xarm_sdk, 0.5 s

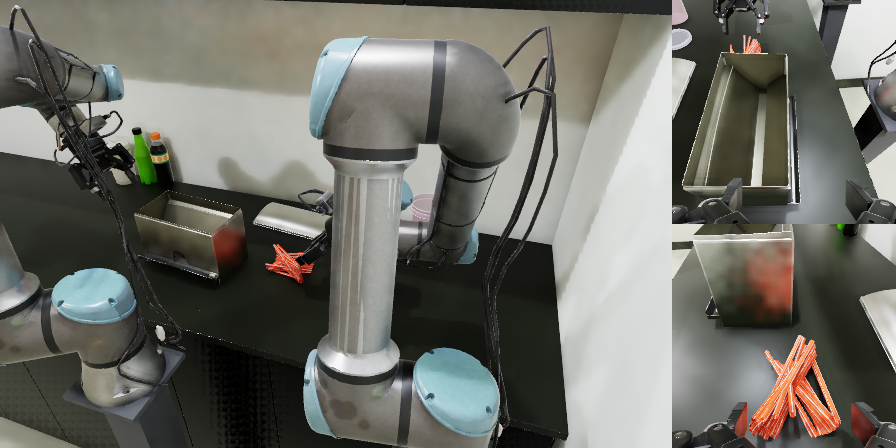R 404 77 80, 8 70 -71, 99 -12 0, 87. L 328 524 216, -6 -57 -82, -99 11 0, 87. Camera -422 -276 744, 79 27 -54, 31 -95 -1
right.set_servo_cartesian([403.9, 76.9, 80.1, -179.9, -44.7, 83.1])
right.set_gripper_position(844)
left.set_servo_cartesian([327.5, 523.8, 216.0, 179.9, -35.1, -96.2])
left.set_gripper_position(849)

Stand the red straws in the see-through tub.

right.set_servo_cartesian([404.0, 82.7, 53.4, -179.5, -45.0, 82.9])
right.set_gripper_position(850)
left.set_servo_cartesian([327.4, 523.7, 215.8, 179.8, -35.1, -96.1])
